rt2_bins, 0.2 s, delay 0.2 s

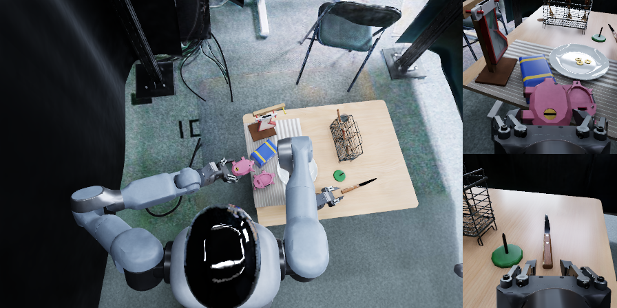R 272 -561 36, 29 -80 -52, -94 -34 0, 37. L 381 -65 120, 34 -69 -64, -90 -44 1, 80. Camera 33 -9 1393, 31 -2 -95, -2 -100 1

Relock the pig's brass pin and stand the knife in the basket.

0 128 128 128 128 128 128 161 120 108 121 128 128 128 158
